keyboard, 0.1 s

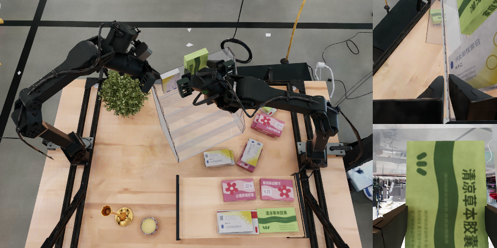R 26 688 490, -39 39 83, -91 0 -42, 65. L -100 735 489, 71 69 13, 42 -27 -87, 3. Camera 1058, -1 92 40, 100 1 0

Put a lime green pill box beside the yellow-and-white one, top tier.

R> a2 f9 w2 x6 L> x3
